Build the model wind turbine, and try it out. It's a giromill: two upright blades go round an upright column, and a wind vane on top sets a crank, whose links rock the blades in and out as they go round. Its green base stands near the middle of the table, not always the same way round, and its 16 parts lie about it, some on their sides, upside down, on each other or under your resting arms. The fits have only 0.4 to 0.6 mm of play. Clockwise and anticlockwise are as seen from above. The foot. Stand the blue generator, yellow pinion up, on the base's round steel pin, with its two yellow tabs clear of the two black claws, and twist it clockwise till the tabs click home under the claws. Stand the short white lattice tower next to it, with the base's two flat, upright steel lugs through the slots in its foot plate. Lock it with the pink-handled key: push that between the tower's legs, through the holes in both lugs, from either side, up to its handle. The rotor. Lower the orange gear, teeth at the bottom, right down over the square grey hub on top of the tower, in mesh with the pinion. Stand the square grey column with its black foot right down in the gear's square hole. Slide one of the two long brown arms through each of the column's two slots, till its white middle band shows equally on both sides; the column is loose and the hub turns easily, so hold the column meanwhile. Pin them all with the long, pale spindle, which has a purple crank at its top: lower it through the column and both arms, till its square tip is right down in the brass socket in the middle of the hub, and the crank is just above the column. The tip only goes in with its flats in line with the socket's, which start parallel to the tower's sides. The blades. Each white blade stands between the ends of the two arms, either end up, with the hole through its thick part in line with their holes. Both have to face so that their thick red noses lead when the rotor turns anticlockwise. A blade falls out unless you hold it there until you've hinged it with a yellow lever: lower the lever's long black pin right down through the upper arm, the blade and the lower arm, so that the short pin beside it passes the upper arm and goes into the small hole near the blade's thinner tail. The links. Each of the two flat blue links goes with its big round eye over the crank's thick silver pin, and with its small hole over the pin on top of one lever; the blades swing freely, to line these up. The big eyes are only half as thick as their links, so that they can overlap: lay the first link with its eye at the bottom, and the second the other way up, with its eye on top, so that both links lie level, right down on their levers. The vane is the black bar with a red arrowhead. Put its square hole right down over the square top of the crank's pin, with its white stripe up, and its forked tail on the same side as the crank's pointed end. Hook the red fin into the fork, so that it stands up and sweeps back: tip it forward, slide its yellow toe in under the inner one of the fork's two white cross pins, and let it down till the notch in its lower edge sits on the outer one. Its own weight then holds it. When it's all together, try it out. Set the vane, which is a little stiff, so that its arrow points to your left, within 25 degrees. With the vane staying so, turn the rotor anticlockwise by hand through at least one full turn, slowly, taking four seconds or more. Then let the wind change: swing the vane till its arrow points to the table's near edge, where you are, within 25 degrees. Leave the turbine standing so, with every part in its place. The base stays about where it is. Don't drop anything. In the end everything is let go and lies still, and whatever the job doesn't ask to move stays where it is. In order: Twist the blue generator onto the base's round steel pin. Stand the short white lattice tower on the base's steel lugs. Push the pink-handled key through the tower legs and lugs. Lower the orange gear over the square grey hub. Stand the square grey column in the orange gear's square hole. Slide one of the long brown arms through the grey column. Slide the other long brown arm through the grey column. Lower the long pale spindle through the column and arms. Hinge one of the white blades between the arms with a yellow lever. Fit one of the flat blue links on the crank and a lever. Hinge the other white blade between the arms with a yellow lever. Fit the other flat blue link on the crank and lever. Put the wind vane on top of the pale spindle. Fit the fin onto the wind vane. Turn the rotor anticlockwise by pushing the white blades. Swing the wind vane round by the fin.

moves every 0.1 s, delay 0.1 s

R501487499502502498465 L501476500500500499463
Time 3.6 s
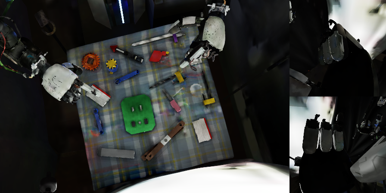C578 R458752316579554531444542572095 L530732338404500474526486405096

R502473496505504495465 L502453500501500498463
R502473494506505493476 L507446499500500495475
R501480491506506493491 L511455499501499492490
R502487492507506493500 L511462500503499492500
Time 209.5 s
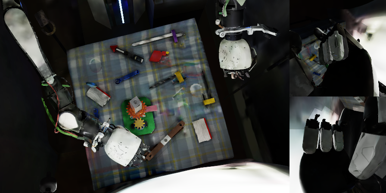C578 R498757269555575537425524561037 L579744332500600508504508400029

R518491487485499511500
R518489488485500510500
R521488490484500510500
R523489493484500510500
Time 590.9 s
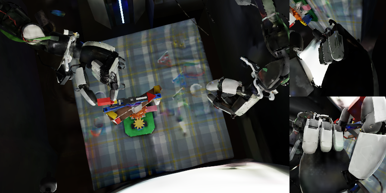C578 R478703295515544411404486477032 L554740305402510485516586452024

R500503500
R500503500
R500503500
R500502500
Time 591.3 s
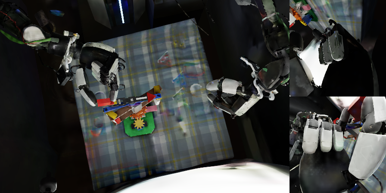C578 R477704295515544411404486477032 L554740305402510485516586452024

R500502500
R500502500
R500503500
R500503500
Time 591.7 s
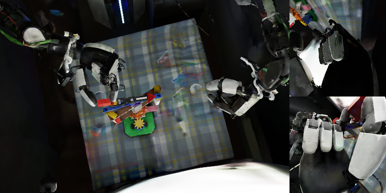C578 R477705295515544411404486477032 L554740305402510485516586452024

R500503500
hold
hold
hold
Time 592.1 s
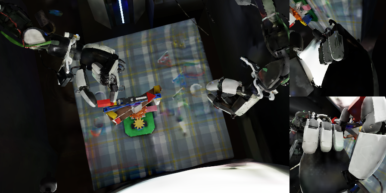C578 R477706295515544411404486477032 L554740305402510485516586452024

hold
R501501501499500499490
R502502501500500498490
R502504501
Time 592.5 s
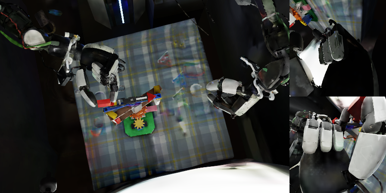C578 R477706295515543411404487477032 L554740305402510485516586452024

R502502502500500498490
R502502502499500497490
R502503501501500496490
R502504501502500496490
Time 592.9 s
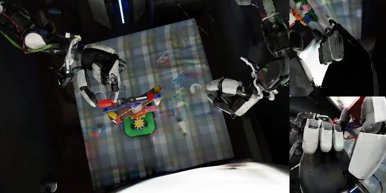C578 R478707295516543411403490477032 L554740305402510485516586452024

R503503501501500496490
R502502501501500496490
R502502501501500496490
R501501501500500496490
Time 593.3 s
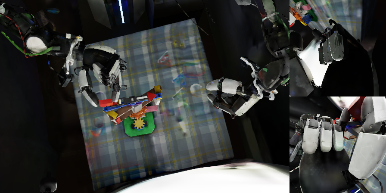C578 R478708295519543412403495477032 L554740305402510485516586452024

R501501501500500497490
R501501500501500497490
R501501500500499496490
R501501501500499496490
